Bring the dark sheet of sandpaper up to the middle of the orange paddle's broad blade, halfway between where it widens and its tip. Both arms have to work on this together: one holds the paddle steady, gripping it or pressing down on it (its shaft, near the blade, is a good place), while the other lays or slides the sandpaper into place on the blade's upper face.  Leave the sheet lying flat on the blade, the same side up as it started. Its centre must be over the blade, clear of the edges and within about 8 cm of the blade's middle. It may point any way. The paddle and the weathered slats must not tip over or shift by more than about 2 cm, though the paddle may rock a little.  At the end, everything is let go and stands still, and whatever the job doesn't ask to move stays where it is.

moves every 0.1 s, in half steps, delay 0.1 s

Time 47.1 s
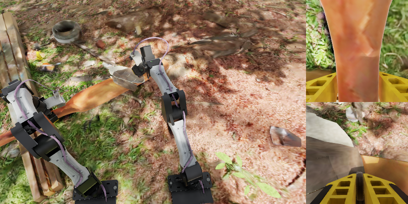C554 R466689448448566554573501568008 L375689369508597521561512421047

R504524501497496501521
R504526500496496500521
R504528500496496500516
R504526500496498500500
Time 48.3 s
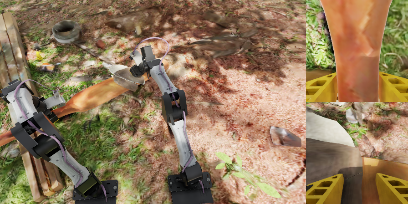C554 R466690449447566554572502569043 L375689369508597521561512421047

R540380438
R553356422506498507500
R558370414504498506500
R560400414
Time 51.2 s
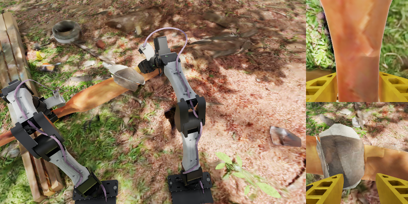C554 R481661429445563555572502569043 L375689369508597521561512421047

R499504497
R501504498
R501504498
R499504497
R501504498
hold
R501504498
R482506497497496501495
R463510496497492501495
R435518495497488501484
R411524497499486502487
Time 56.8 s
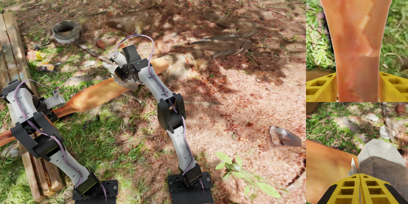C554 R445672425435562545558502582000 L375689369508597521561512421047

R484532513
R487530512
R485532511
R485540511
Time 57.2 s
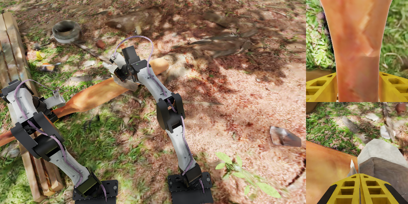C554 R444673426435561545558501581000 L375689369508597521561512421047

R484548509
R486554507
R486556507494500498500
R488558508494502498500
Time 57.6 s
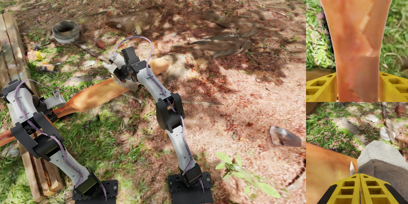C554 R443674427435560546558501581000 L375689369508597521561512421047

R488556508
R489554506
R493552508
R496550509
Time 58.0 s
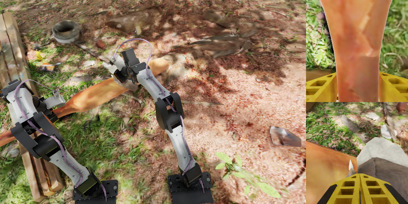C554 R442678427435561546558501581000 L375689369508597521561512421047

R498552510
R500550511
R503548514
R503550514
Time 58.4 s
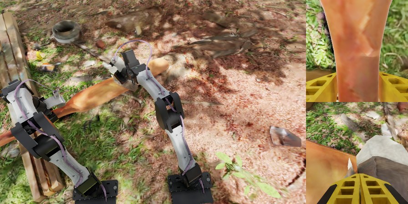C554 R442680428435561546558501581000 L375689369508597521561512421047

R504552512
R507556514
R507556514
R511558515494500498500
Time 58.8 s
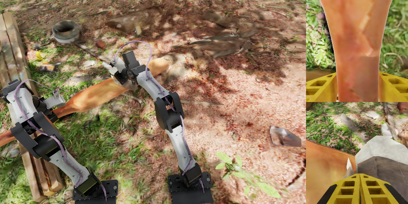C554 R442681428434560546558501581000 L375689369508597521561512421047

R512560513494500498500
R508560512494500498500
R509562510493500495500
R509560510495500496500
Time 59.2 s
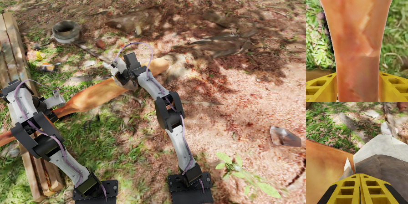C554 R443684429434560546558502581000 L375689369508597521561512421047

R507556509495500496500
R507556509
R506554511
R507550509
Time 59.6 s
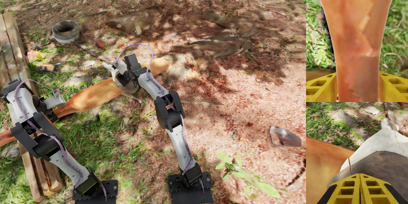C554 R444687429435560546559502581000 L375689369508597521561512421047

R505554509
R505556509
R503552508
R504556506
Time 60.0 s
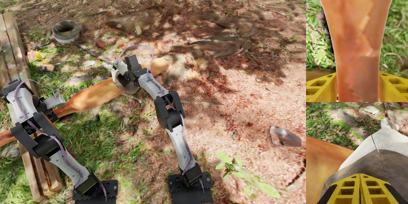C554 R444688430434560546558502581000 L375689369508597521561512421047

R506562507495500496500
R507568505495500496500
R500500500500500500500
R500500500500500500500
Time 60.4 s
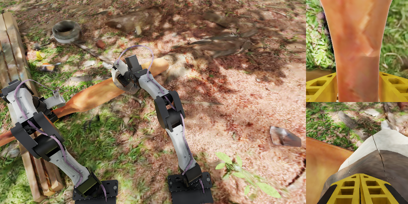C554 R444688430433558546557502582000 L375689369508597521561512421047

hold
R504502501
R506486500499502497514
R509466499499504497506
R520440493499508497507
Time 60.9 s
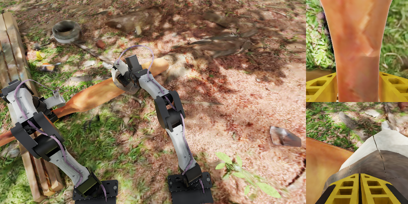C554 R444688430432558546557502582005 L375689369508597521561512421047

R529416486500514500500
R552394471500520500521
R571370462504526501517
R592376449501526503528
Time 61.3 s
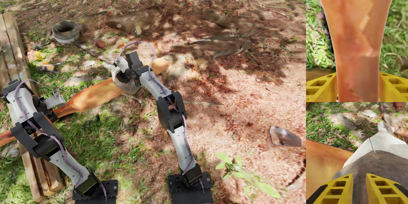C554 R447679428436559548561502579021 L375689369508597521561512421047

R605398443499526502519
R596438450496522500524
R574470461493516497514
R551490471493510497507
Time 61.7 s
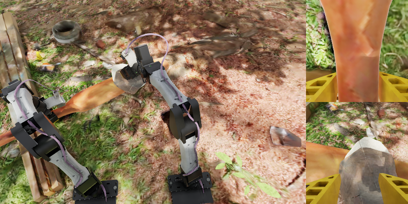C554 R462659419440556558570501572057 L375689369508597521561512421047

R538502476493508497500
R532504480493506497500
R529494481496506499508
R528488485498504499508
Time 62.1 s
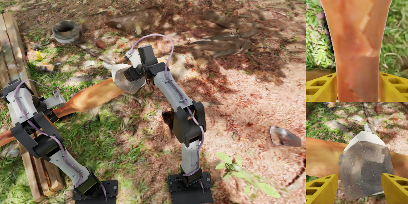C554 R466659417442558557571501570061 L375689369508597521561512421047

R526486483498504499505
R526486484
R524490484
R524494484
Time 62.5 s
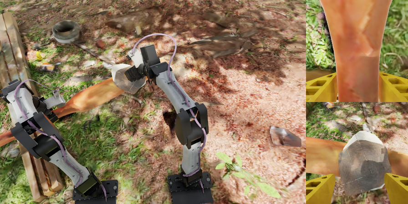C554 R468657415443558558572501570065 L375689369508597521561512421047

R519496486
R513496488
R510498491
R508498490
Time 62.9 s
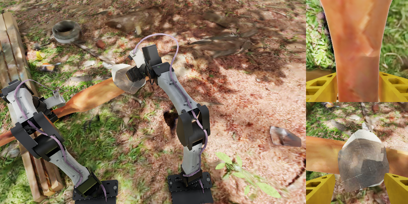C554 R470657414443558558572502569065 L375689369508597521561512421047

R508498490
R507498492
R507496492
R507496492
R507496492
R507496492
R507496492
R507496492
R507496494
R504496495
hold
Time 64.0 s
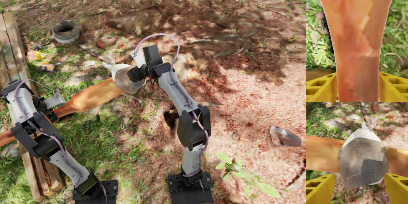C554 R471656414444559558573502569065 L375689369508597521561512421047

hold
hold
L500500500500500500525
L500500500500500500525
L501500503502500501516
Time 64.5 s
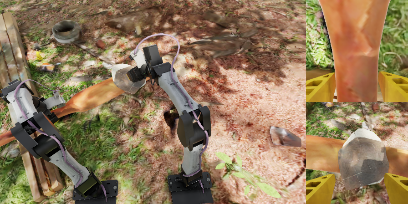C554 R471656413443559558572502569065 L375690368508598519561510421070

L499498508
L498496510506500500500
L496494511507500503500
L497494512507500503519
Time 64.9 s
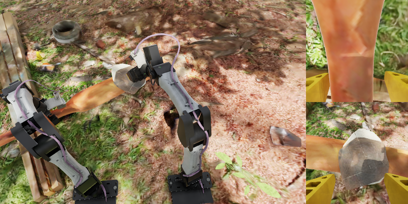C554 R471656413443559558572502569065 L375690367508598518561509421070

L497494512508500501519
L495490513507500503511
L494490515507500503500
L496490516507500503500
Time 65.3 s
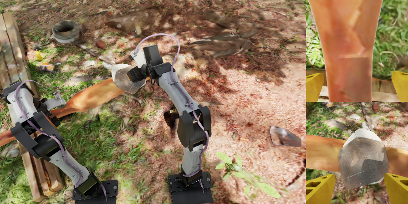C554 R471656413443559558572502569066 L375691367509598517561508421089

L494490515510500502500
L494474515511500504500
L494460515515500506500
L495434517520500510500
L493408517524500514500
L494388519529502518500
L496378516531502519500
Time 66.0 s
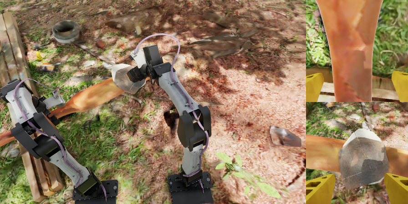C554 R471656413443559558572502569066 L375686367506598519561512421089

L499388513528502516500
L502402512525502512500
L502432512520502508500
L503452510517502505500
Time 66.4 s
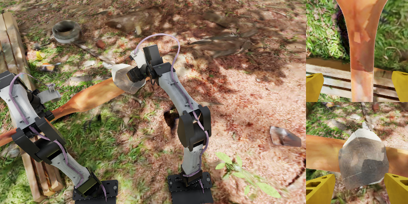C554 R471656413443559558572502569066 L374674368500596527559522423089

L502462512516502504500
L501462513516502504500
L500462515517502505500
L498462516517502505500
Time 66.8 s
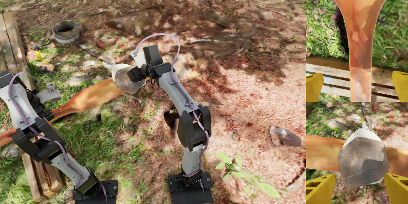C554 R471656413443559558572502569066 L375673367500596526559521422089

L498464516517502505500
L498464516517502505500
L498464516517502505500
L498464516517502505500
L498464516517502505500
L498464516519502507500
L497464518519502507500
L498466516517502507500
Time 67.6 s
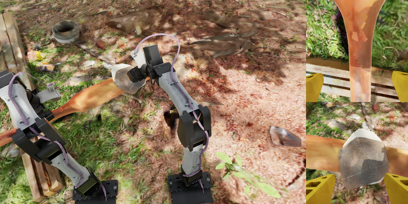C554 R471656413443559558572502569066 L375672367500596527559521422089

L497470514515502506500
L496472516513502505500
L496472516513502505500
L497474514513502505500
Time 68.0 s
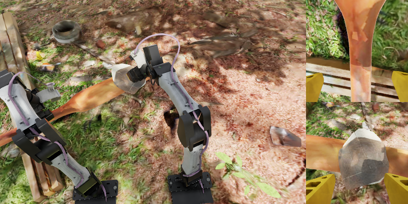C554 R471656413443559558572502569066 L375671368500596528559523423089

L497478514514502503500
L499480513512502503500
L499480513512502503500
L497480512512502503500
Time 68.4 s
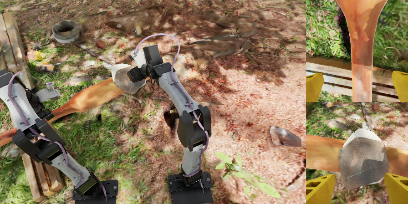C554 R471656413443559558572502569066 L375671368500596529559523423089

L497480512512502503500
L497480512512502503500
L498480510511500504500
L498480510511500504500
L498480510511500504500
L498482510509500504500
L496484509509500504500
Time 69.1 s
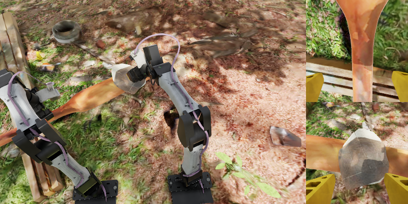C554 R471656413443559558572502569066 L375670368500596529559524423089

L496484509509500504500
L496484509509500504500
L498484510509500504500
L496484509509500504500
L497486507507500503500
L497486507507500503500
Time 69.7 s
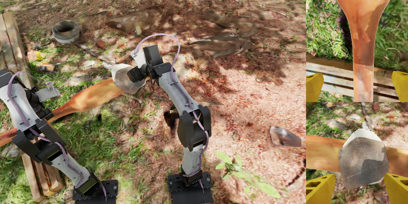C554 R471656413443559558572502569066 L375670368500595530559525423089

done
